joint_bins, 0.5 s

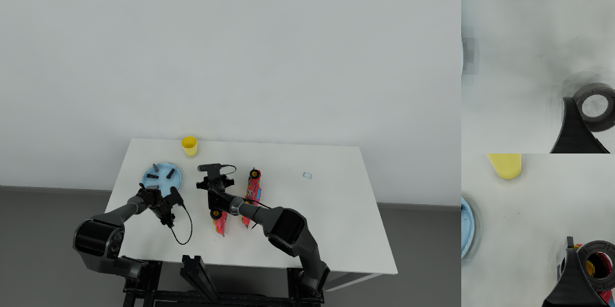R joints 59 116 -81 -57 43 85, 358 53 138, 73 9 -68, 15 -99 3, 37. L joints -11 87 -35 -9 40 48, 218 243 36, 4 -6 -100, -80 -60 0, 37. Camera -134 -39 1023, 57 3 -82, 5 -100 -1

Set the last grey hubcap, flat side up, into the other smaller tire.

129 129 133 122 125 137 64 128 128 128 128 128 128 66
